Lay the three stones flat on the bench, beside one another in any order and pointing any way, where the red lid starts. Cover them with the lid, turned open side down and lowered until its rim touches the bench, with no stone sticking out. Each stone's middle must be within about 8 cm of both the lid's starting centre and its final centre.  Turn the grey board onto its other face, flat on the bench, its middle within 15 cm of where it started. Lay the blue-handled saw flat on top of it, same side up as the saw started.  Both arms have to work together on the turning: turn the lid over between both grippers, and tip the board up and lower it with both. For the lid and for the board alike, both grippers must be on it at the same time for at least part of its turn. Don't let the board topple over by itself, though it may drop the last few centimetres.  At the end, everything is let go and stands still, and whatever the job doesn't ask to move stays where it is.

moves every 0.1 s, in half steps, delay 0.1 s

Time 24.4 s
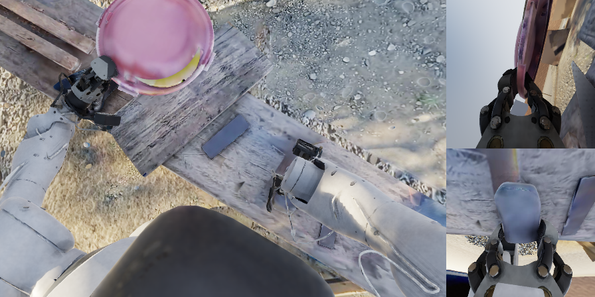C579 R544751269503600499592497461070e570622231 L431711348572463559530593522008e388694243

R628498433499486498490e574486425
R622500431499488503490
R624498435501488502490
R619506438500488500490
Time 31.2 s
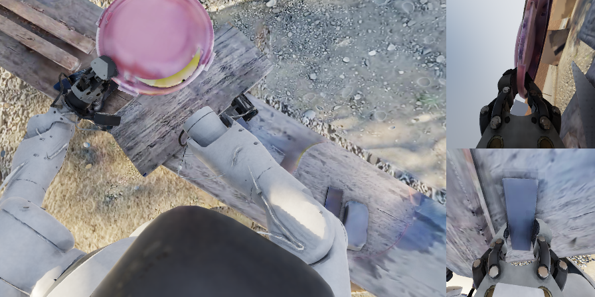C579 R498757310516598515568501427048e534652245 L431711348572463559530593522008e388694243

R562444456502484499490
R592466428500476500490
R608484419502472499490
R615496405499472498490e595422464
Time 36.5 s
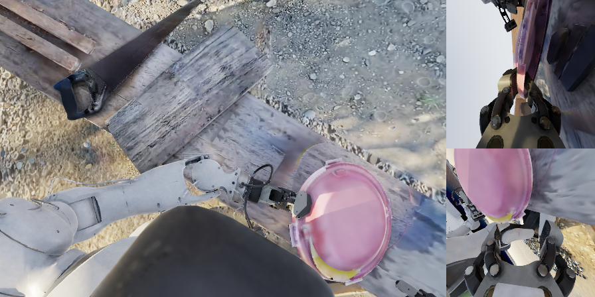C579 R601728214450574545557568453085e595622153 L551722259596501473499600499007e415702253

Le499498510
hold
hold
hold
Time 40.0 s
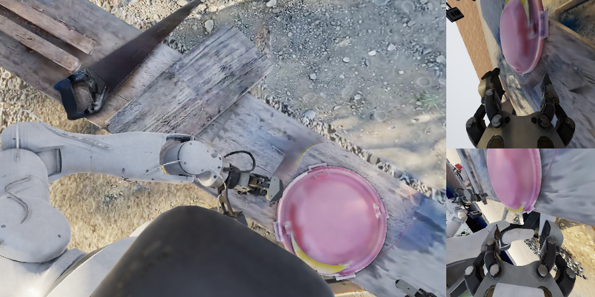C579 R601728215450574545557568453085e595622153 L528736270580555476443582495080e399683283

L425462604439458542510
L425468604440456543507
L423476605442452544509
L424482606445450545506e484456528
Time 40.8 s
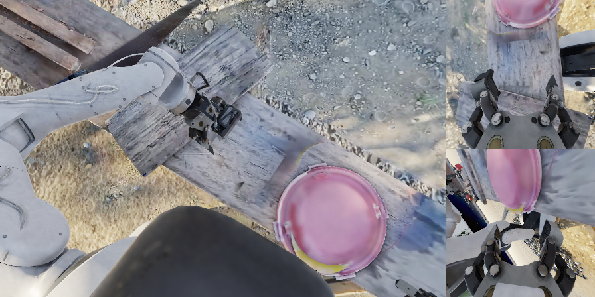C579 R601728215450574545557568453085e595622153 L499727305560573468447507416100e391668291

L393512629443424565509e519442543
L393516632446420565506e527458537
L396524626451422562509e538474533
L414530613462430553506
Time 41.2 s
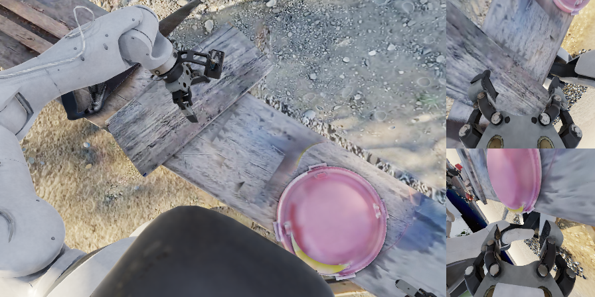C579 R601728215450574545557568453085e595622153 L480731327544583465499462408110e394659298

L430536593471438545508
L436536588475442541505
L455526565483458529505
L472518543489472521500
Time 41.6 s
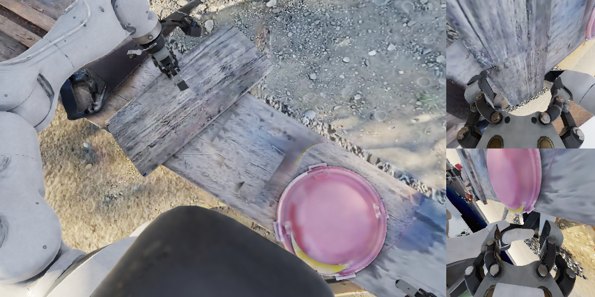C579 R601728215450574545557568453085e595622153 L465737345532588464550452428118e405659303

L489508521495486510500e528488511
L495504508e509488507
L495502503
L494502501
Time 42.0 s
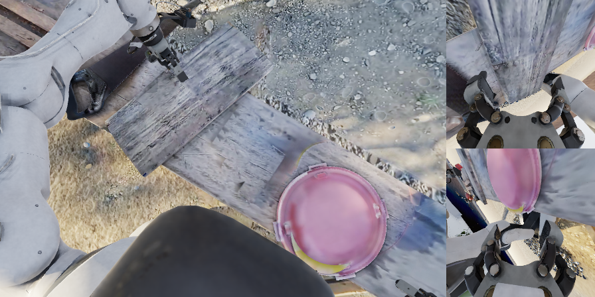C579 R601728215450574545557568453085e595622153 L463739349530588463560453435119e410657305

L496502500
hold
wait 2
R481500507501498502500 L492522495
R463502513503496505500 L489540490
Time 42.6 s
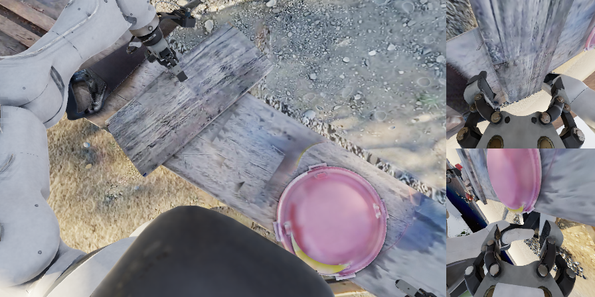C579 R600728215450573545557568453085e595622153 L463739349530588463560453435119e410658305

R427504525505494509500 L489568490
R401508536506492510500 L498584492
R375510540507488515500 L504564488
R370510543507488515500 L508538486
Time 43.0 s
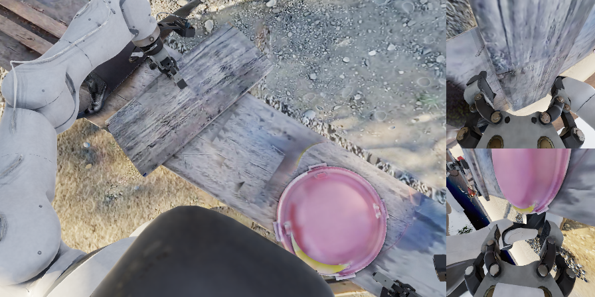C579 R585730220444569545555572458085e595624153 L462751348530588463560453435119e414662304

R366510545508488516500 L509514488
R365508546508488516500e509544511 L510508485
R366508545508490516500e514536536 L509502483
R362512539505488516500 L511502479500498500500e480486502
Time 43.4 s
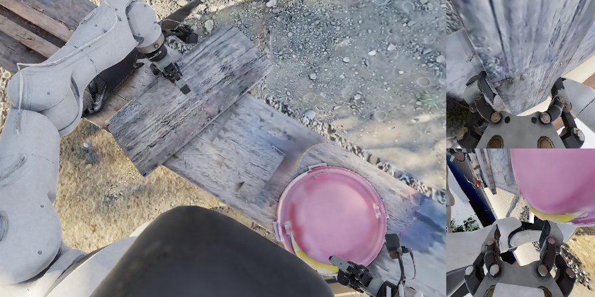C579 R560731230434561544551579466085e597631155 L464754346529588464560453435120e415663304

R362514534505486516500 L518502468e471484501
R359514533505484516500 L522504459498498501500
R359516533505484516500 L526502454
R358518536505484516500e500560600 L526502454498498497500
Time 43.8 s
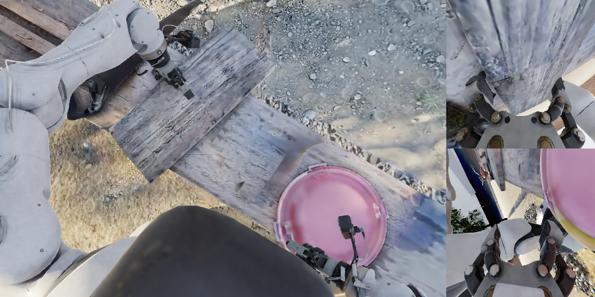C579 R535733239426552542546585474085e600637171 L466754342530589466563455438121e409661304

R377536532503488512500e490572592 L529502447498496497500
R397552531502492511500 L534502440496494498500
R434554519499494505500 L540500434496496498500
R460546510 L540500434498496497500
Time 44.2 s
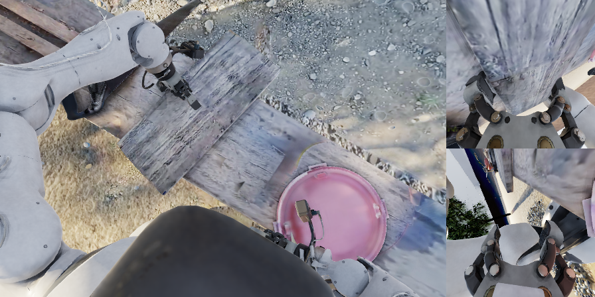C579 R514741246420546538541589479085e598648188 L471754333532589467567454441121e403660302

R484526505 L543500432498496497500
R494510501 L544500429496494498500
L547500430496494498500
L546498433498494497500
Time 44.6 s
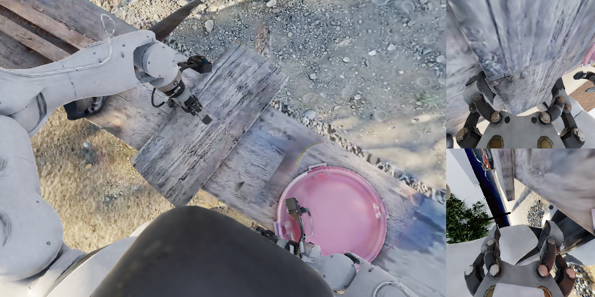C579 R510745246419546537541589479085e596653193 L478755323534589470570454446121e399661300

L547498434499494498500
L549498433496494498500
L552498431496494498500e503526489
L554498430498494497500e506530487
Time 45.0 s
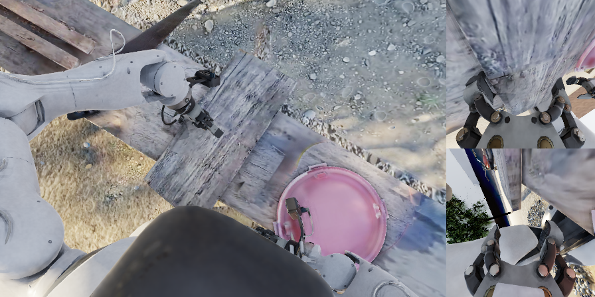C579 R510745246419546537540589479085e596653194 L485755313536589473575455451121e398662299

L551496437497496495500
L544496445497498495500
L519494470
L497492488
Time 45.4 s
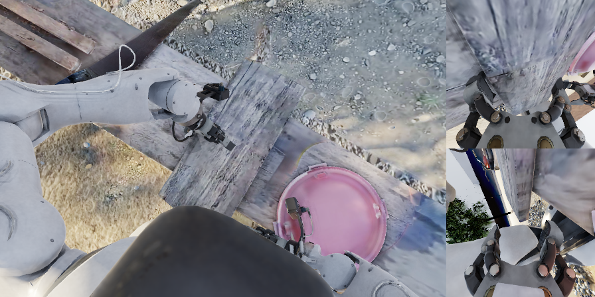C579 R510745247419546537540589479085e596653194 L492755304538589474576454454121e398666297

L492494498
L496498500
hold
hold
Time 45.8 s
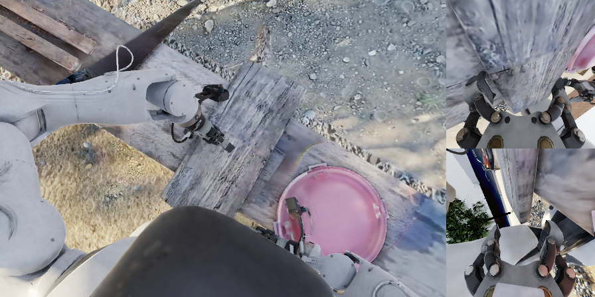C579 R510745247419546537540589479085e596653194 L492754303539588473575453454121e397665297

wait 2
R490506506 L497480502
R478512511503500501500 L493458504
R456524520 L492418519501500506500
R440534524502498499500 L489388525503500512500
R436534522502498499491 L509390539508502525487
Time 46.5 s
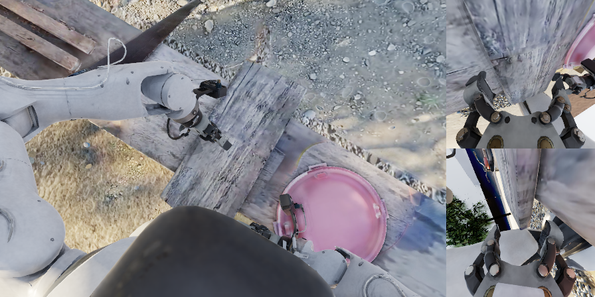C579 R505749250419545538540589480085e594657198 L489743304535590472578456455121e397661299

R440530520500498500491 L521410543510502540487
R454522513498498501490 L536424541510504543483
R465514512500498500495e482530509 L535434542509504541490
R483510506500498500460e492518498 L530442542510502543486
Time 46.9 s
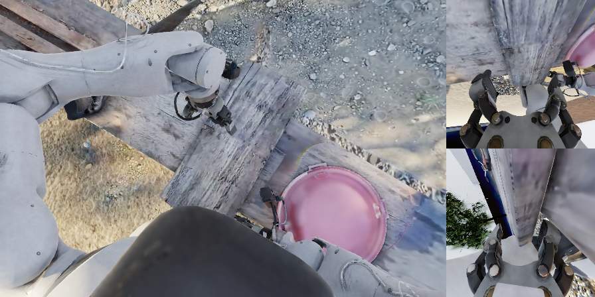C579 R495754254419545538541589481075e588664205 L491726311507597475586481452104e411651307

R493504500500500500460 L530442542512502544491
R499500498500500500460 L532442530519504540488
R497494502501500502460 L528440523528504539492
R497480502497500495460 L526452501534508529493
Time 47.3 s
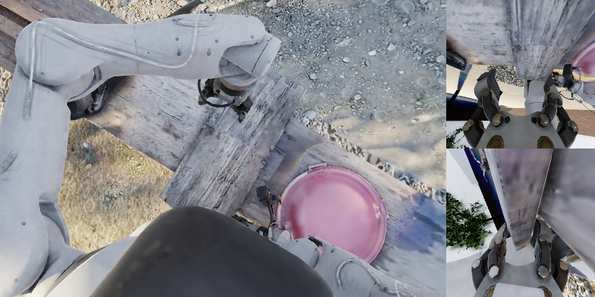C579 R494755255419546537542589481052e588665205 L497716316478596483586511451090e435633310

R495464503492500486460 L525460487540510520500
R490434506490500483490 L520474474533510513500e599354429
R485414509490500483490 L510472485535508512500e598358411
R476402514493498488490 L505472490538508510500e590384401
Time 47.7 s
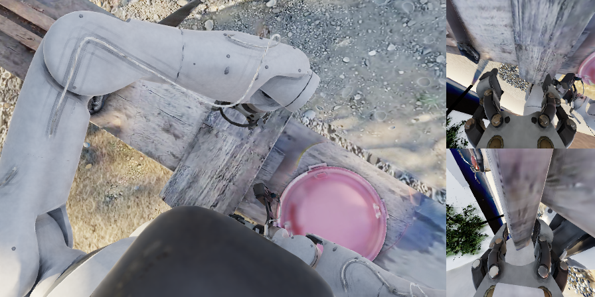C579 R493748255425557534550582474051e590658206 L502710311467594503582530451085e453612302

R466400518498498492460e512456497 L508472486537508511500e583412397
R457406526496498489460e502468511 L508478486530508508500
R450410530492498486460 L510482489525508506500
R445422533491496477460 L503488493514504503500e535474442
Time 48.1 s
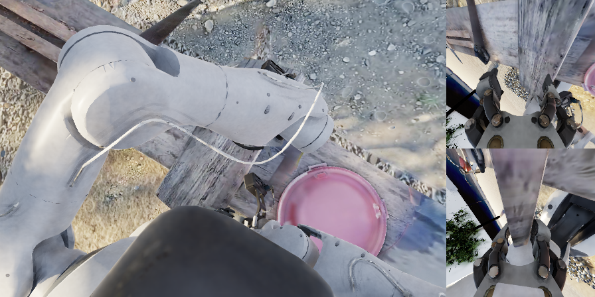C579 R487733258432567530559574467043e591649209 L504706307463590524578544455085e468596285

R442430535489496469460 L501494502505502501500e524482458
R437438535488496468460 L499494510
R436444536486494469490 L501496506
R446458530490494476490e429474573 L502498503e514492473
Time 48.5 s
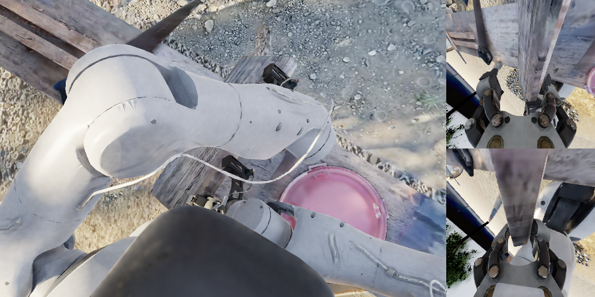C579 R478724263449584519573554458042e582642223 L504705307463588528577547456085e472593278

R455466527495496484490e440472555 Le516490469
R474480515500498493490 L501494509
R486486511 L501496506
R493492504 L502498503
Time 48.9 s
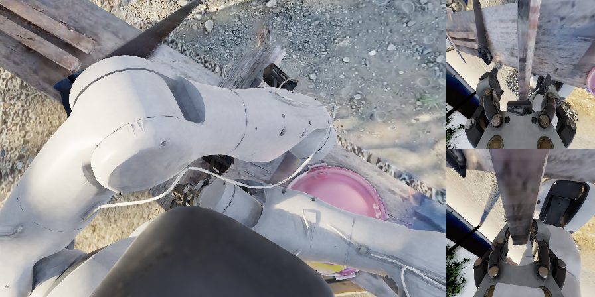C579 R472720267458590514579543457041e572637232 L504705307462588528577547456085e474592274

R493492504 L502498503
R496492505 L502498503
R496492505
R496492505
R496492505
R496492505
R495492503
R495492503
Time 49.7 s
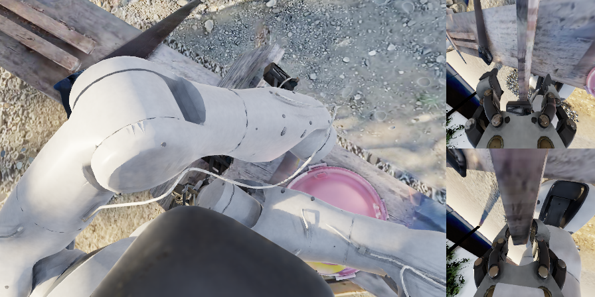C579 R472720267458590514579543457041e572637233 L504705307463588528577547456085e474592274

R497494502
R497496499
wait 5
L494520506501500502500
L489540513502502503500
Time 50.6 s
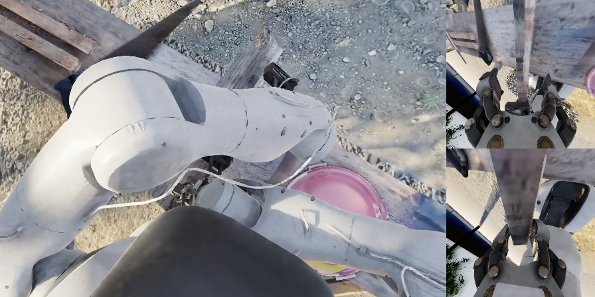C579 R472719267458590515579544458041e572637233 L504705308463588529577547456085e474593275

L477564516500502504485
Re491474505 L470574520499500503485
Re490470506 L471566518499498503479
R502504499 L475552513498498501487
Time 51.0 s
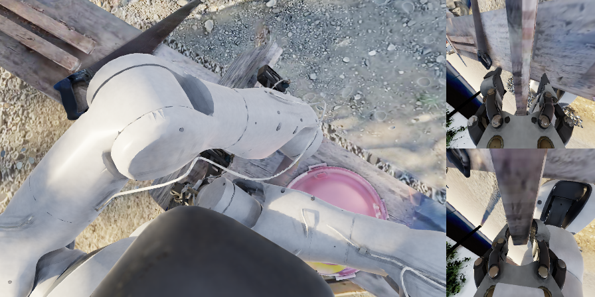C579 R471718268457589515579545458041e572635233 L501716312462587531575549456070e476599278

R502504499 L487528506498500501460
R502504499 L491512501498500501460e509502492
L497504499500500500460e510498485
Re493484504 L501504497500500500460
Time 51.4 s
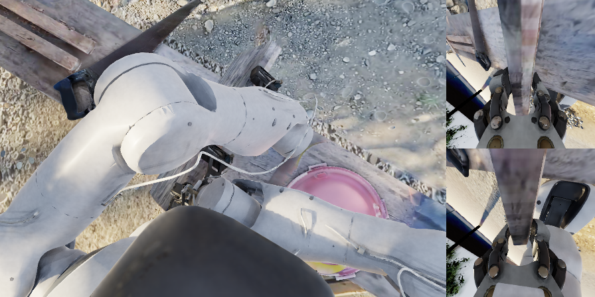C579 R472718267458589515579544458041e570633234 L498721313461587530575549456041e476601280

R490486506492500491490e467464520 L492488502494500490460
R482470513489498481490 L483472510487500482460
R509460504485494472490 L505460504482494471490
R542458496484492465490 L532454499481490465490
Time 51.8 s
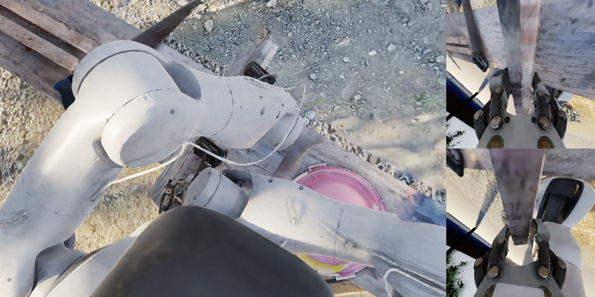C579 R470715267465593508583535456041e565626236 L496719314469592524579540453041e471597282

R574472488485490467490e470408490 L562464491484490465490
R588488480487490471490e483416480 L575478485487488471490
R594504474489490469490 L582494477490490471490
R588510475491490473490 L575500478491490473490
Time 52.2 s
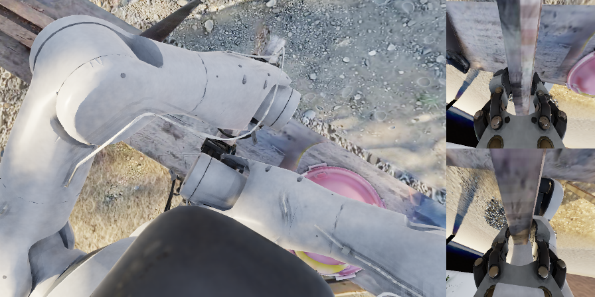C579 R484711263486599495591511461041e559612235 L507715311487598512589517457041e463593287

R550512486492494479490e470462497 L541508487491494477490
R520516498494500483490e444462508 L519510496491498482490
R496514509497500488508 L497506507493498485506
R491512512497500490500 L493504509494500487500
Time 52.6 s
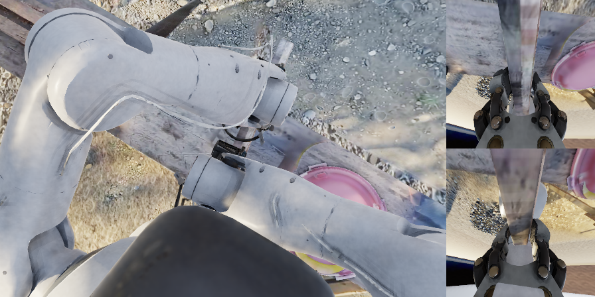C579 R491713260499599490593497464041e554606235 L513717308500600506592502460041e459595291

R479508515498502492514e435480511 L481504511493500481500
R470508520498502492500e422474510 L473502514491500477500
R464510529498500489500 L458502523487498471500
R458516530497502488492 L448508526486498464500
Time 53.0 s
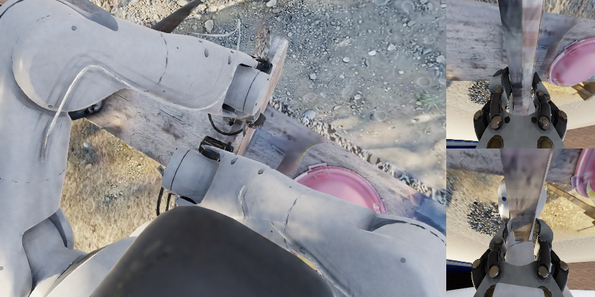C579 R485714263503599488593493465053e542603237 L510717310515599499590486459041e449595296

R459518525496502489537e415510514 L447512525487496471514
R465518516497500490540e425508508 L454514521490496480505
R492512514499500491531 L475510506492498491500
R504506507500502496512 L490506499e479512508
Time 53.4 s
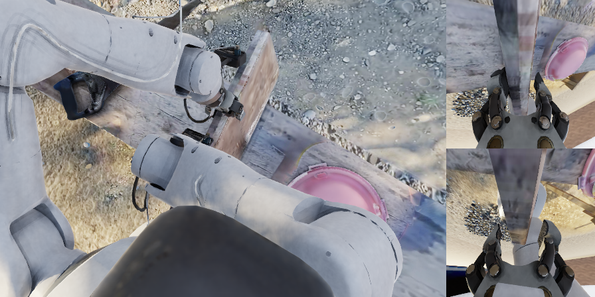C579 R476716266508599486593488465084e528605240 L502719315533594493586467462049e433597302

R512504504 L500502496e490508506
R512504504 L500502496
R512504504 L500502496
R514504503 L500502496
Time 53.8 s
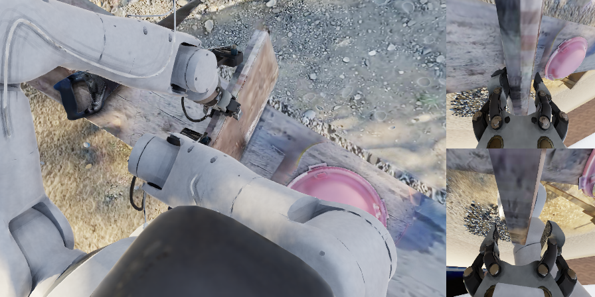C579 R475716267508599486593488465090e527605240 L501719315533594491586466463047e431598302

R514504503 L500502496
R512504504 L500502496
R512504504
R512504504
R512504504
R512504504
R512504504
R509502504
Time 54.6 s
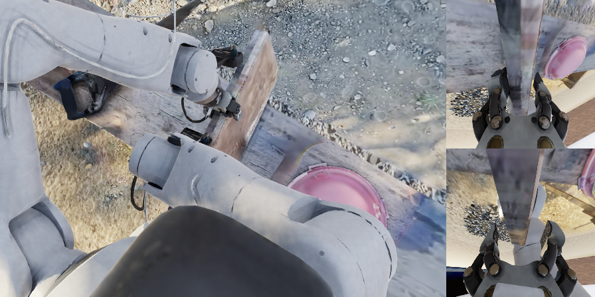C579 R476717267508599486593487465090e527606240 L501719314533594491586466463047e431598303

R505502501
hold
hold
R499482503
R498464504
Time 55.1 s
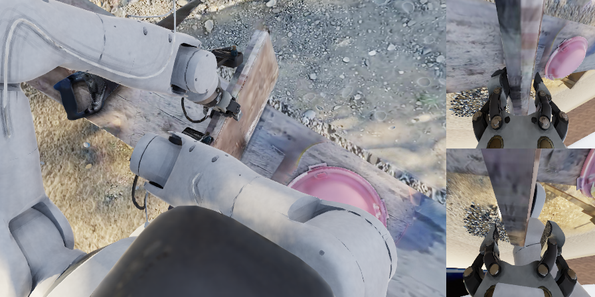C579 R477716267509599486593486465090e527605239 L501719314533594491586466463047e430598303

R500432507504500500500 L487504506498500492500
R506410510 L475506513494500483500
R560438506515494498500e517420443 L452518522488498472500
R611476506524488497500e555428444 L444524527484498465500
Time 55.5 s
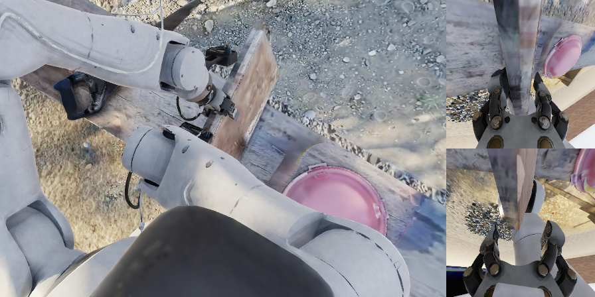C579 R478704268508599488593488465090e527595234 L499720315542590488582456463047e424601304

R642496492523488496500 L432538531480496463500
R639496494524490497500 L432542531481496460500e414588512
R637498490524490497500 L429556533482496462505e430602512
R635498489522490498500 L431564532481496465505
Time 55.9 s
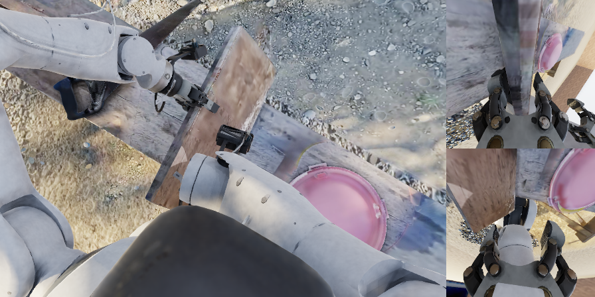C579 R502703268510599507596492473090e540585223 L487726320565572477566431470048e409615307

R635500489522490498500 L444570527485498472516
R634500490522490498500 L452570522489498478513
R623500487521492499500 L467564515492498484515e496592498
R612500489519494500500e583506429 L477562512496498489508e498586492
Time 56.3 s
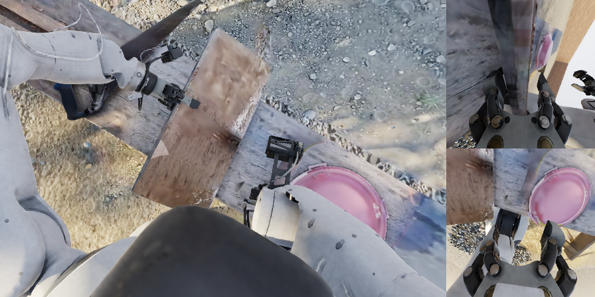C579 R528703267510596525598494482090e556581210 L477739325578555471551417478065e405634308

R583500490513496499500e568510445 L487548510498498492507
R554500493508500502500 L492540507
R524500497 L500528504
R511498498 L502522503e496538489
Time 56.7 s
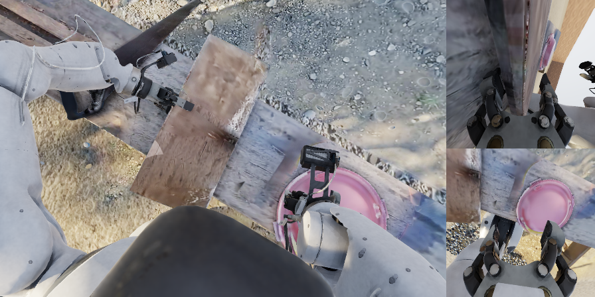C579 R543703266510594533599495485090e566581201 L473749326580552471548415480074e405646307

L495508508e483530487
L489496516
L479496520
L475496520
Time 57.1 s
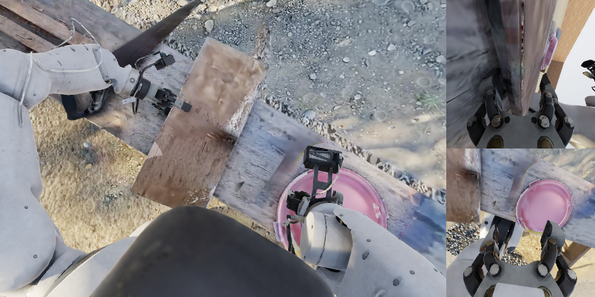C579 R543703266510594533599495484090e567581200 L471751326580551470548414480074e403651305

L471496522e481518488
L471496522e480520486
L476496519
L476500514
